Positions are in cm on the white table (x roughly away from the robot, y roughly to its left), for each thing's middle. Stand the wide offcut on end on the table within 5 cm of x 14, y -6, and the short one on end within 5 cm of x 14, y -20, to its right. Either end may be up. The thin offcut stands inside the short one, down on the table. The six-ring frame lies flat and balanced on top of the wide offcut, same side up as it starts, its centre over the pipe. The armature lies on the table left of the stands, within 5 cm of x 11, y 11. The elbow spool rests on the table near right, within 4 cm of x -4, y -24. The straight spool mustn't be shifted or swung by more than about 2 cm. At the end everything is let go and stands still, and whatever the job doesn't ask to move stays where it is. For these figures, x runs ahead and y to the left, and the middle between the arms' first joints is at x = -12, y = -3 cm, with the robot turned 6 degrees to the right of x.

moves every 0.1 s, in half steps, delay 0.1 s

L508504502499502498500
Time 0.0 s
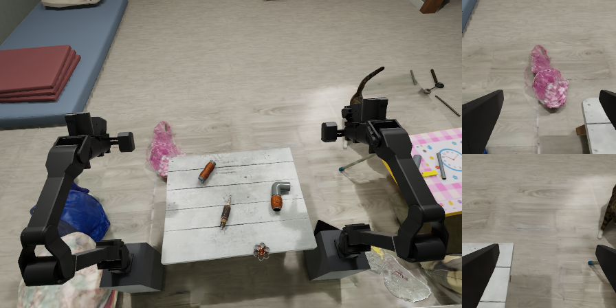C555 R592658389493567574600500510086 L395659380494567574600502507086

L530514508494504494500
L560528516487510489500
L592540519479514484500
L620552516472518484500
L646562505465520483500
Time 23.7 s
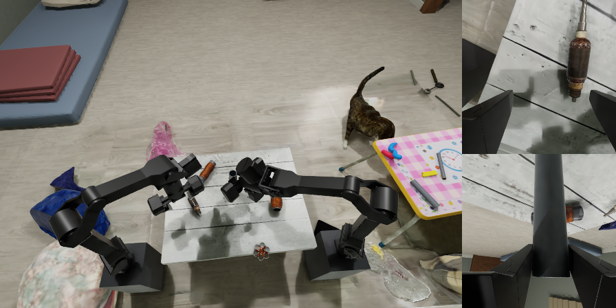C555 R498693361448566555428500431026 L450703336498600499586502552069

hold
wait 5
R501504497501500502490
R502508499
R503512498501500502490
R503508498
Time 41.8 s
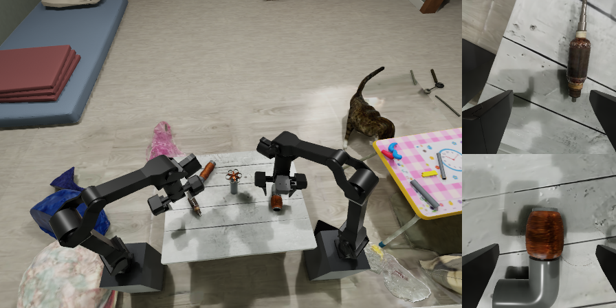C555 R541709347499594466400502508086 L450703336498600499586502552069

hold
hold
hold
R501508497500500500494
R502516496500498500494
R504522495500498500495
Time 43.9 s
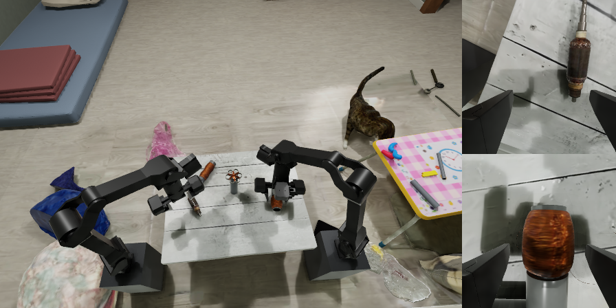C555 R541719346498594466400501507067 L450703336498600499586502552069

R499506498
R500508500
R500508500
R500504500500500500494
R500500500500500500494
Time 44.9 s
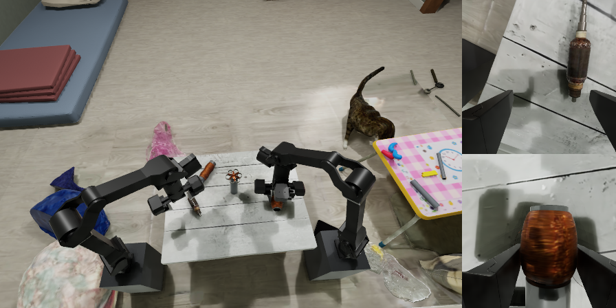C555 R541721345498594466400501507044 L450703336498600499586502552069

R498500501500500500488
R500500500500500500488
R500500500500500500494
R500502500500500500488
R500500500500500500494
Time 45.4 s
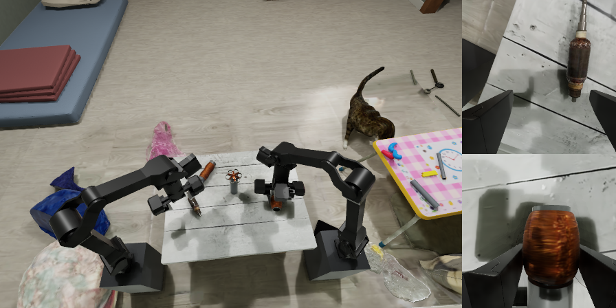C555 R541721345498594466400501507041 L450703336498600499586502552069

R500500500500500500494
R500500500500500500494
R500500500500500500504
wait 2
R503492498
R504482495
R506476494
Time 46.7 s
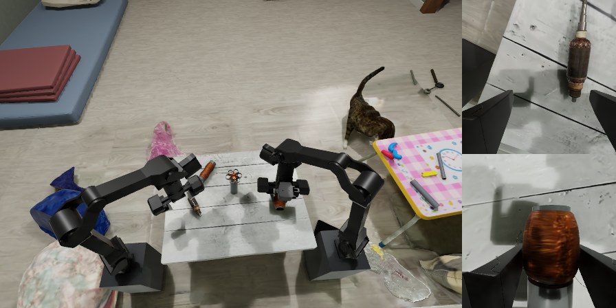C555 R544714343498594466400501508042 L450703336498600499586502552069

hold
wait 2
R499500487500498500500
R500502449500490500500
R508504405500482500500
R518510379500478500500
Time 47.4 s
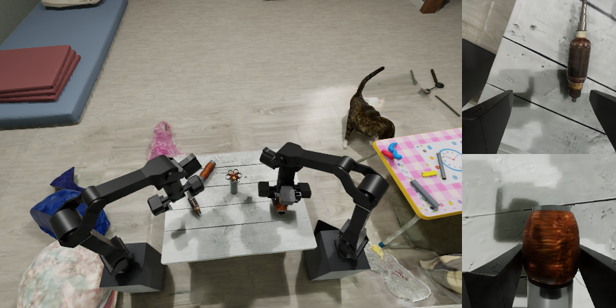C555 R544713336500594466400501502042 L450703336498600499586502552069

R528514377500478500500
R535516397499480498500
R527512436500486500500
R513504474
R502500496
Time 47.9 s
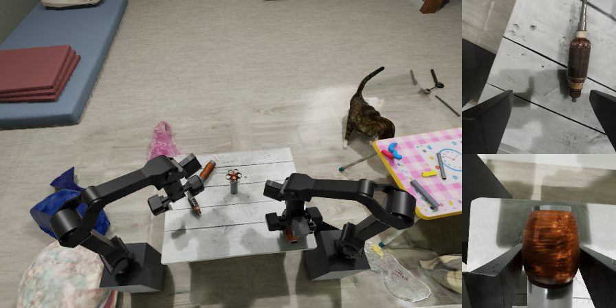C555 R551716313506594467401501486042 L450703336498600499586502552069

hold
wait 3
R500502500
R498506501
R500510500
R501510497
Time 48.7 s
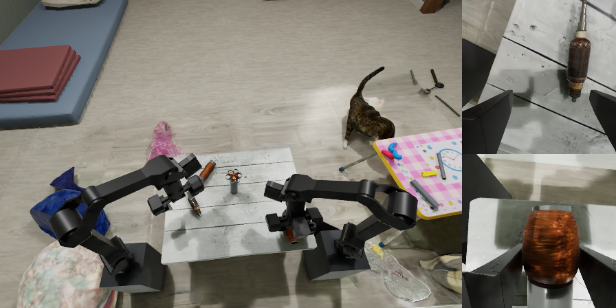C555 R551717313505594467401501486042 L450703336498600499586502552069

R500508500
R498508501
R500508500
R500510500
R500510500
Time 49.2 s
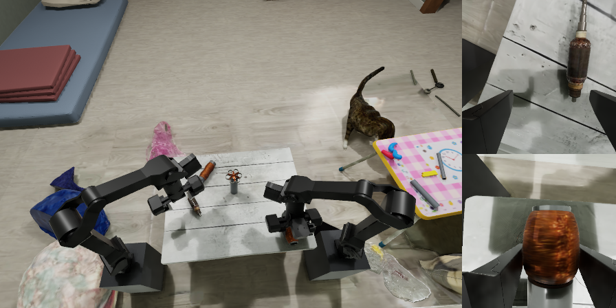C555 R551719313505594467401501486042 L450703336498600499586502552069

R500508500
R500510500
R500506500
hold
hold
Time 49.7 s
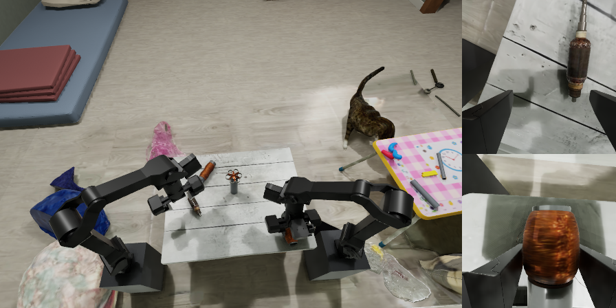C555 R551721313505594467401501486042 L450703336498600499586502552069

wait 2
R500500500499500498515
R500500500500500500515
R500498500500500500519
R500498500500500500506
R500490500500500500514
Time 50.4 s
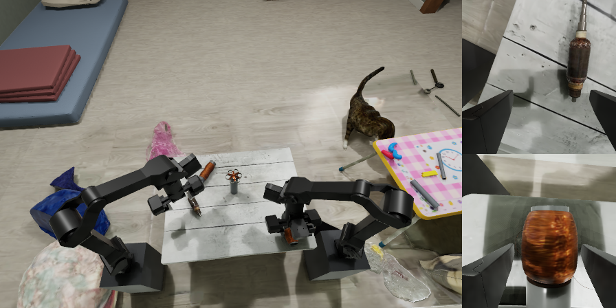C555 R551720313505594467401501486063 L450703336498600499586502552069

R499480503500500500508
R499472505500500500505
R500470507
R499470510
R499470510
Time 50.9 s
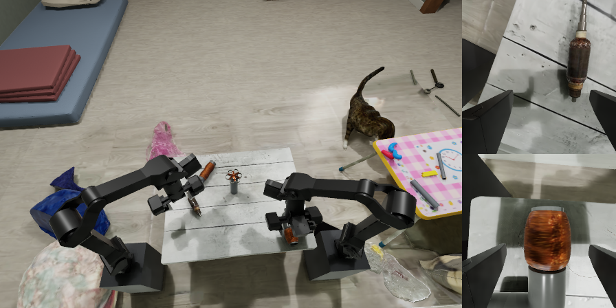C555 R551715314506594467401501487073 L450703336498600499586502552069

R501480506
R501492502
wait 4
R499498503500502500500
R499498510500506500500
R497498523500512500500
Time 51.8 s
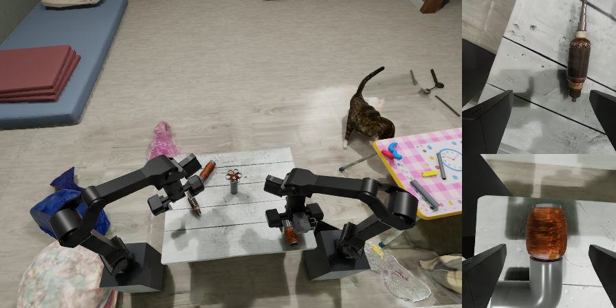C555 R551712315505594467401501487073 L450703336498600499586502552069

R497496534500520500500
R498494545500526500500
R499494558500532500500
R505494569500536500500
R510494577500542500500
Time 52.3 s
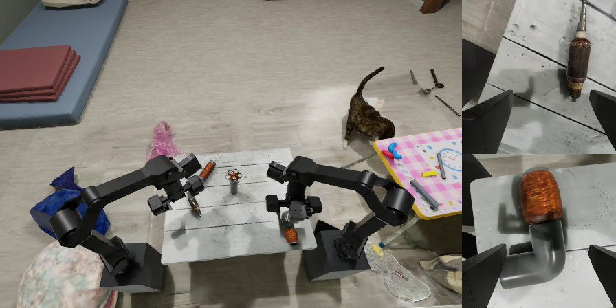C555 R550711326498594467400501508073 L450703336498600499586502552069

R516492588500546500500
R527492595500550500500
R540492601500554500500
R555492607500558500500
R570492609500562500500
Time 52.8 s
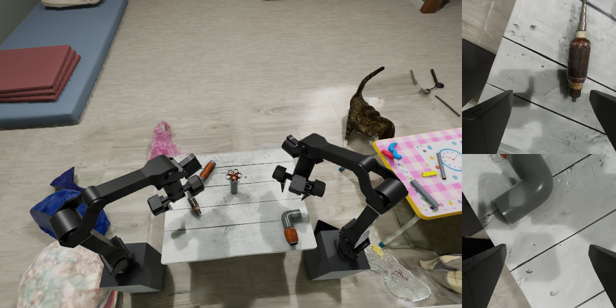C555 R557709350485594471413501549073 L450703336498600499586502552069

R586494608500562500500
R603494602500564500500
R620494595500566500500
R635496586500568500500
R647498574500568500500
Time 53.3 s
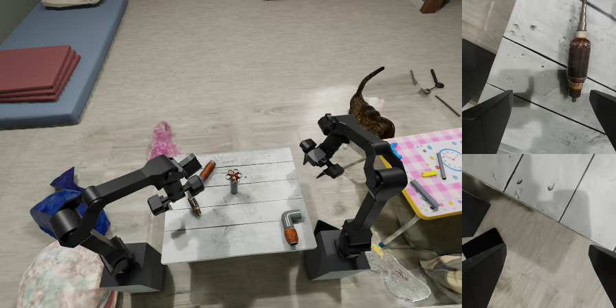C555 R582708376472595483452501588073 L450703336498600499586502552069

R660498557500568500500
R671498540500570500500
R676500520501568502500
R678500503501568502500
R677502485500566500500
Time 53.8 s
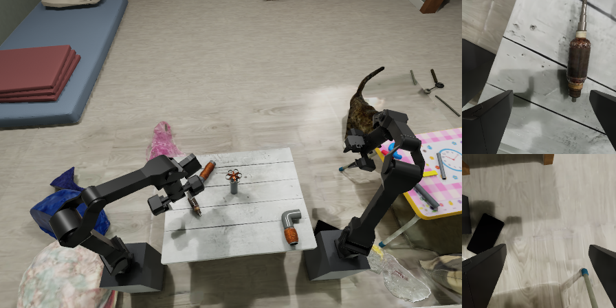C555 R623708387467595503510501599073 L450703336498600499586502552069

R673502467500564500500
R666504448501560502500
R656504435501558502500
R646504425501556502500
R631504419500552500500
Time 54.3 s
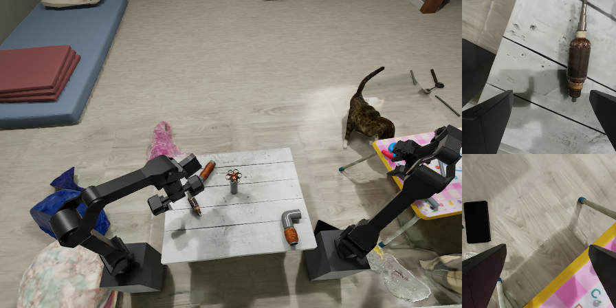C555 R665709376473594519560501580073 L450703336498600499586502552069

R616506412500548500500
R601506411501544502500
R587506415501540502500
R572504421500534500500
R557504430500528500500
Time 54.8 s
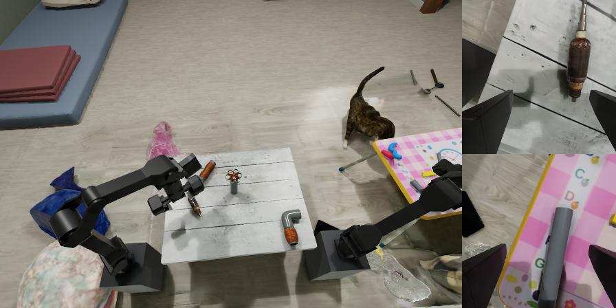C555 R691711354482594528586501551073 L450703336498600499586502552069

R542504445500522500500
R529502458500516500500
R515500475501510502500
R506500490
hold
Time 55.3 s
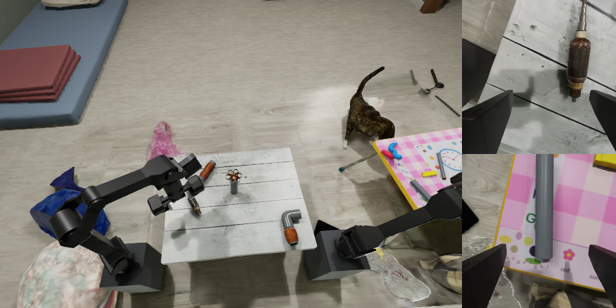C555 R700711343486594531593501537073 L450703336498600499586502552069

hold
hold
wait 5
R499510503500500500494
R499518503500500500494
R499522503500500500489
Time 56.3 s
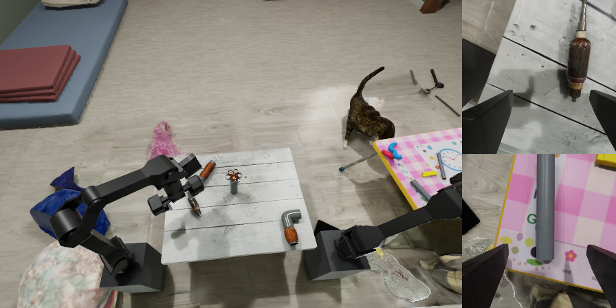C555 R699712343486594531593502537067 L450703336498600499586502552069

R498520501499500498488
R498516501500500500488
R501516502500500500495
R501512502500500500492
R498512501500500500494
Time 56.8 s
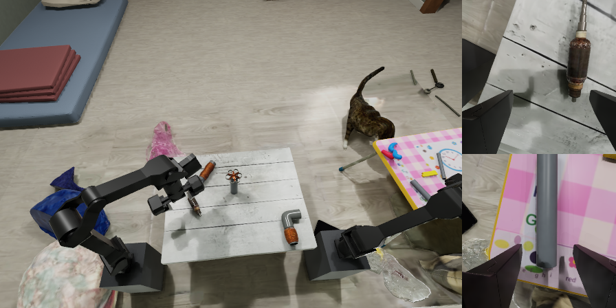C555 R699717344486594531593502537041 L450703336498600499586502552069

R499512503
R501512502
R499510503
R500508500
R500506500
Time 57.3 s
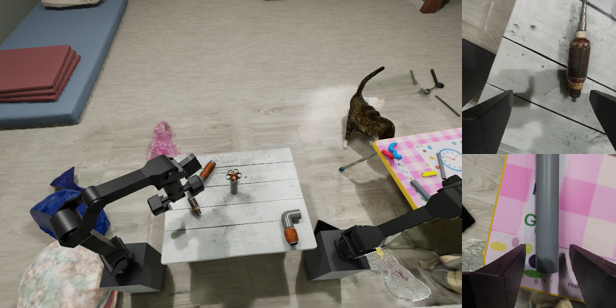C555 R699720344486594531593502537038 L450703336498600499586502552069

R501506502
R501508502
R501508502
R498510501
R499508503
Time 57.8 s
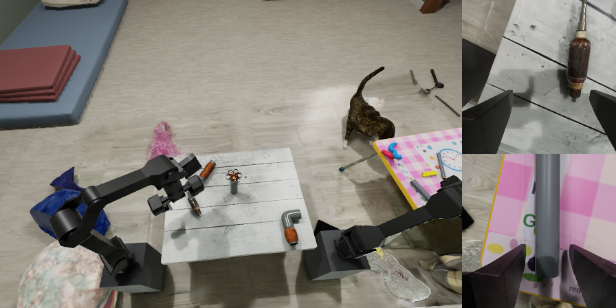C555 R699722345486594531593502537038 L450703336498600499586502552069

R501508502
R500508500
R500508500
R501504502500500500494
R501500502500500500494
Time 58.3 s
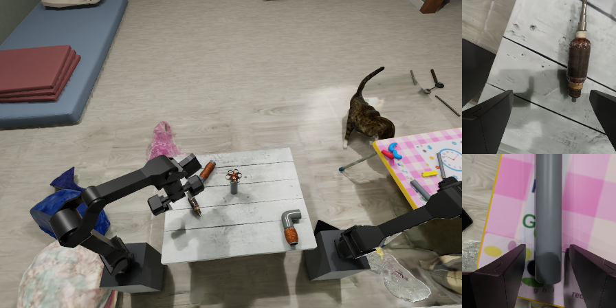C555 R699723345486594531593502537037 L450703336498600499586502552069

R500500500500500500488
R500500500500500500488
R500500500500500500488
R500500500500500500488
R502498499500500500494
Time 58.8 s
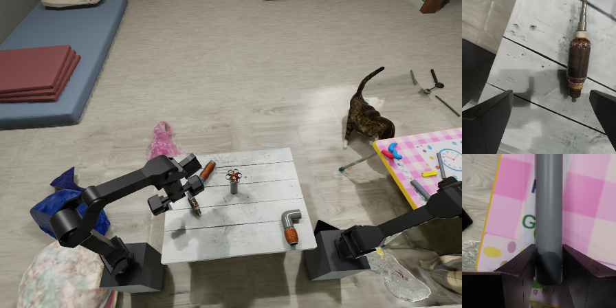C555 R699724345486594531593502537020 L450703336498600499586502552069

R500500500500500500489
R500500500500500500494
R500500500500500500494
R500500500500500500494
R500500500500500500504
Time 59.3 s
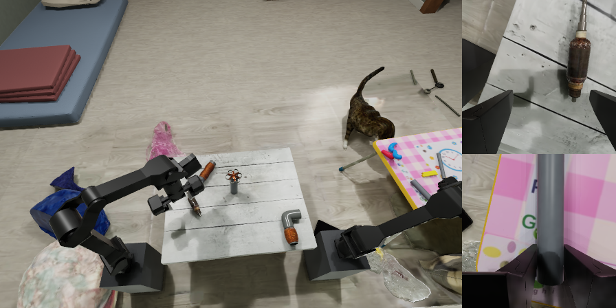C555 R699724345486594531593502537018 L450703336498600499586502552069

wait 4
R500492500
R500482500
R499476498
R500474500
R500474500
R502470499
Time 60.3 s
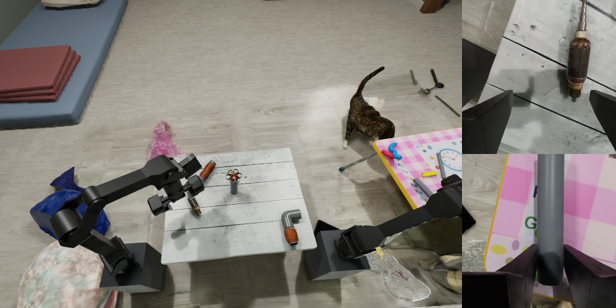C555 R699719345486594531593502537018 L450703336498600499586502552069

R500482500
R500494500
hold
hold
hold
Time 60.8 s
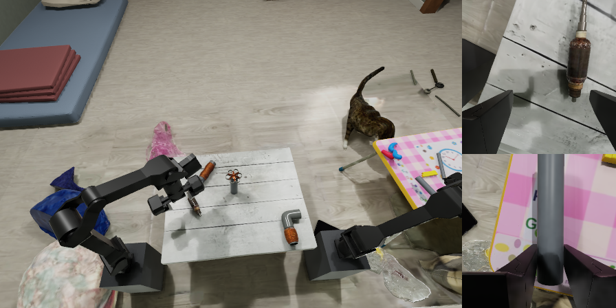C555 R699716345486594531593502537018 L450703336498600499586502552069

R498500504499498498500
R494498517500492496500
R485498534499482491500
R477496552501472486500
R468494569501464481500
R456492583500456477500
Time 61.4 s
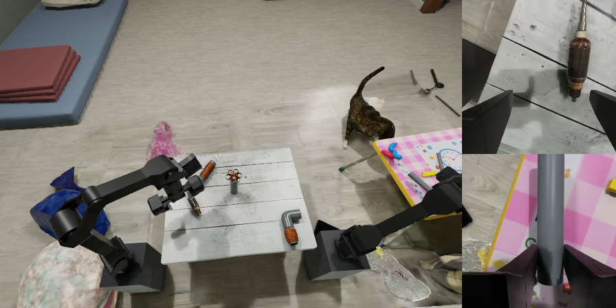C555 R695716353488595529587495550018 L450703336498600499586502552069

R444490595501450474500
R430490603504444470500
R417486608504438467500
R400486611505432465500
R384482611507428461500
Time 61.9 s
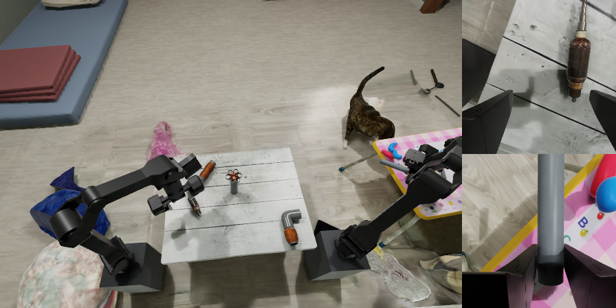C555 R678713378498596529550476583018 L450703336498600499586502552069

R368480607511426459500
R354478599514424460500
R340478586515422459500
R327474573518422459500
R319474554522422457500
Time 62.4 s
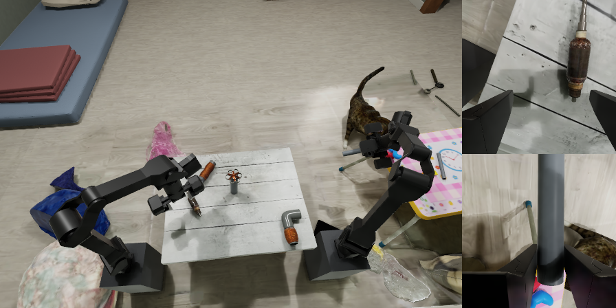C555 R642708402507590542477460589018 L450703336498600499586502552069

R313472537525422460500
R311470517528424461500
R313468497530426464500
R316472477531430466500
R326472462533434469500
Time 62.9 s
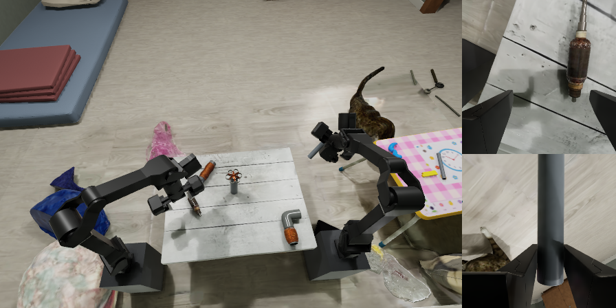C555 R595701408498576565417462541018 L450703336498600499586502552069

R337472446535436473500
R352474433534440475500
R368476424535446477500
R384476419534450483500
R402478418531454486500
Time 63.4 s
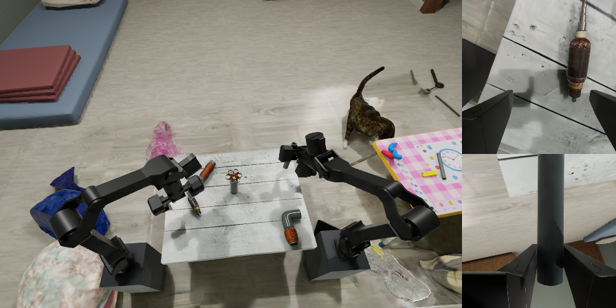C555 R557694392473557578404479482018 L450703336498600499586502552069

R416480419531458489500
R430484423527464491500
R445486430524470493500
R459488441520476495500
R469492451517482497500
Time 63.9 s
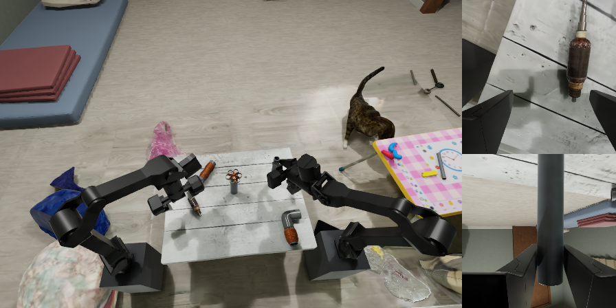C555 R538690373450541577415495448018 L450703336498600499586502552069

R480494465511486498500
R489496481506492499500
R496498493
R498500497
hold
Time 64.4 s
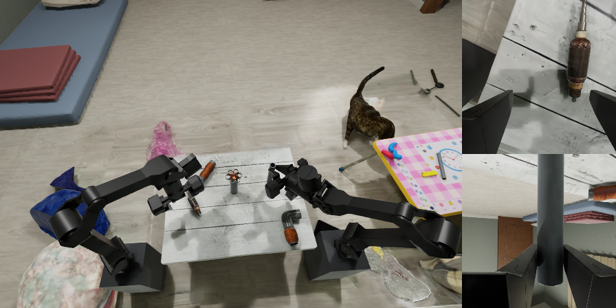C555 R534689367444536575420500440018 L450703336498600499586502552069

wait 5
R502506499
R501514497501500502500
R501512497
R502512499
R500512500
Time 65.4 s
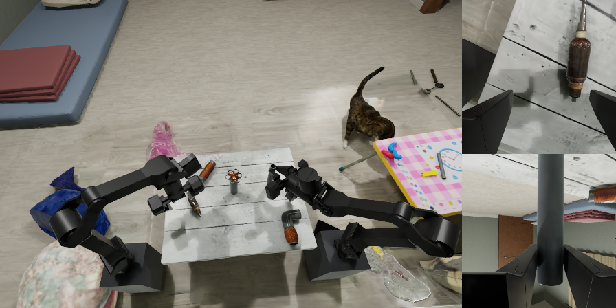C555 R535691367444535575420499441018 L450703336498600499586502552069

R500512500501500502500
R500510500
R500512500
R499512498
R499508498
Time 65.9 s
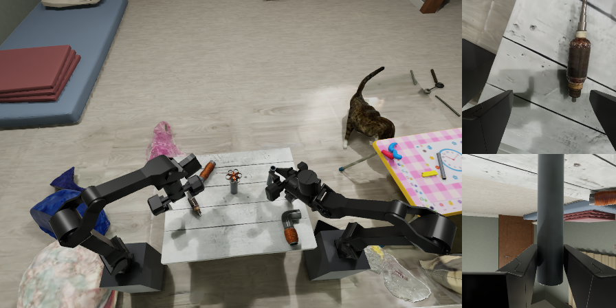C555 R535694367444534575419499441018 L450703336498600499586502552069

R499508498503500501500
R499508498
R500510500
R498508501
R500510500
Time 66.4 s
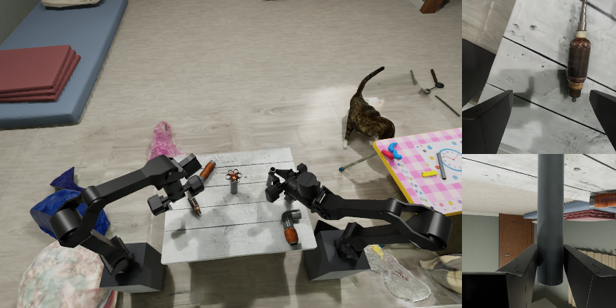C555 R535696367444533576419499441018 L450703336498600499586502552069

R500508500
R500508500
R499504498
R499506498
R500508500
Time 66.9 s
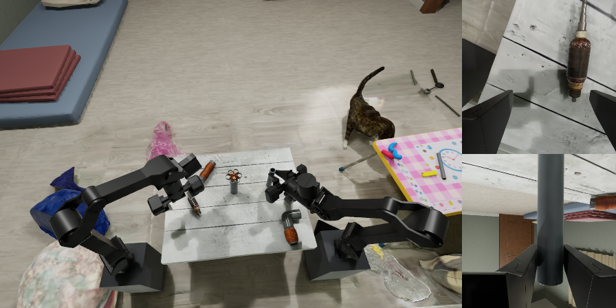C555 R535697366444533576419499441018 L450703336498600499586502552069

R498506501
R498506501
R500506500
R499506498
hold
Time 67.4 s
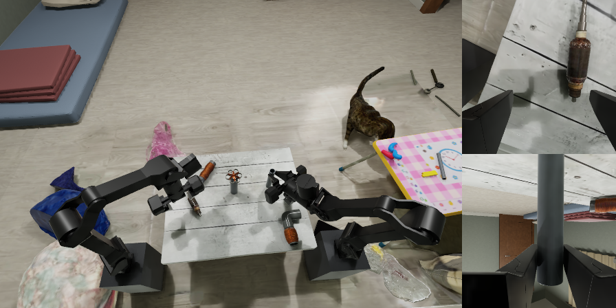C555 R535699367444533576419499441018 L450703336498600499586502552069

hold
hold
hold
R500502500499498498515
R500500500500498500515
R500498500500500500519
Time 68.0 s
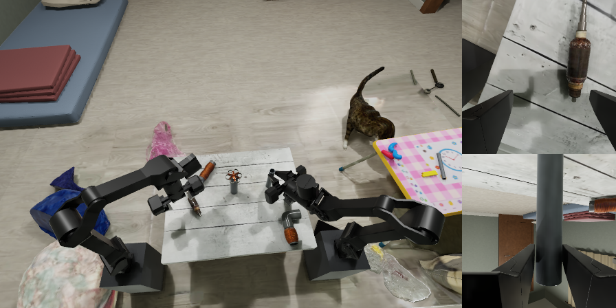C555 R535699367444534576420500441029 L450703336498600499586502552069

R500496500500500500506
R502490496500500500514
R506484494500500500508
R507480492501500502506
R507480489
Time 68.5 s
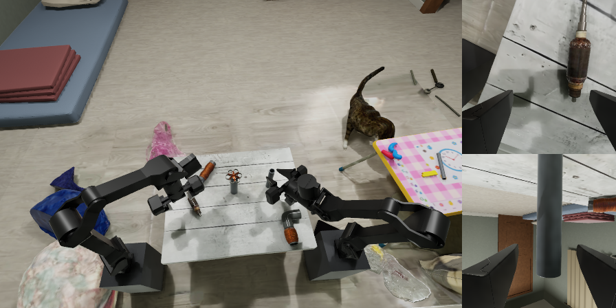C555 R536697365444534576420500440052 L450703336498600499586502552069

R510482485
R512482484
R513480483
R513480483
R509486488
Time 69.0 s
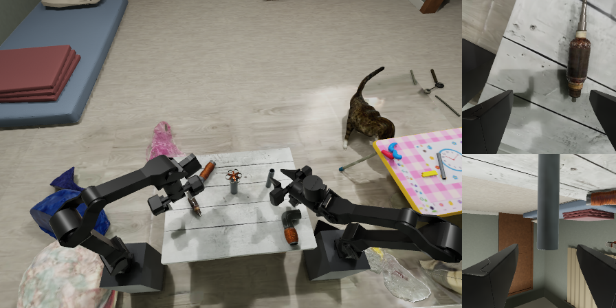C555 R539692362444533576420500440052 L450703336498600499586502552069

R509488488
R512484484
R512486484
R506492494
R502496499
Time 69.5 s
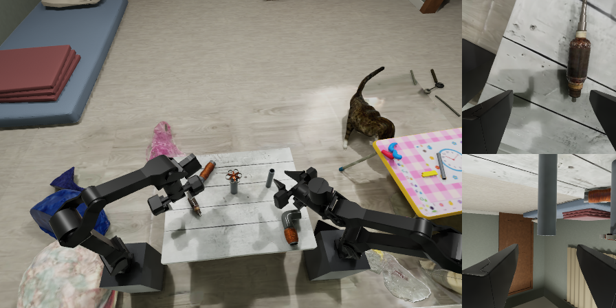C555 R541689358444533576420500440052 L450703336498600499586502552069

hold
hold
hold
R499496503498500501500
R504496511495504503500
R510494524490510506500
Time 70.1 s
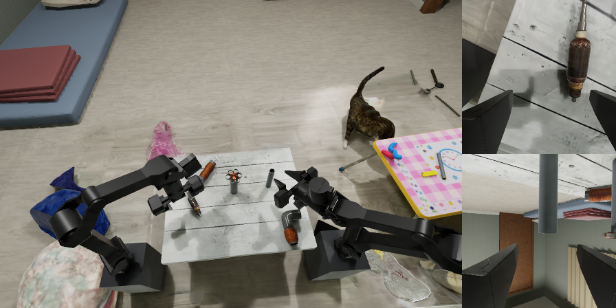C555 R541689359444533576419499441052 L450703336498600499586502552069

R512494537487516510500
R519492549482522513500
R528490560478528518500
R537490571475532521500
R547490581475538524500
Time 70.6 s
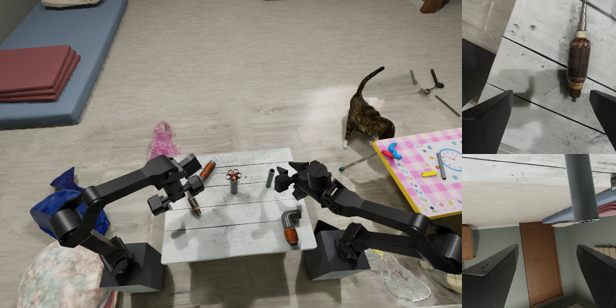C555 R546687371455540580411483459052 L450703336498600499586502552069

R558490589473542529500
R570492593472546535500
R587496598471552538500
R604498599470556540500
R620500599472560544500
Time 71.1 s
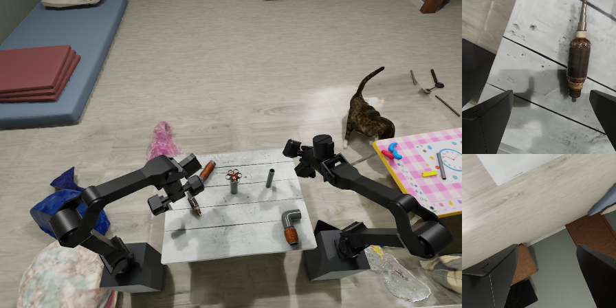C555 R564686394477550583412452505052 L450703336498600499586502552069

R638502594474564547500
R653508585476566551500
R669510573480570553500
R683514560484572556500
R694518543486574556500
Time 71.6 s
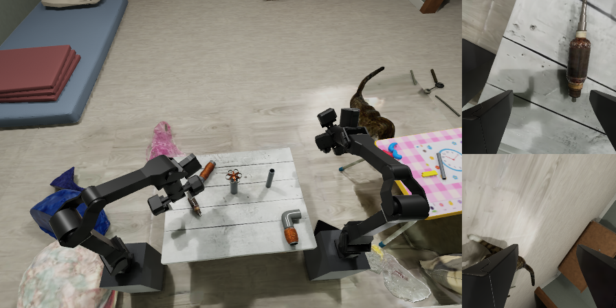C555 R601688415502563577459430558052 L450703336498600499586502552069

R701522524491576556500
R706526505494578557500
R707530486495578556500
R705528467499576554500
R699532445502574552500
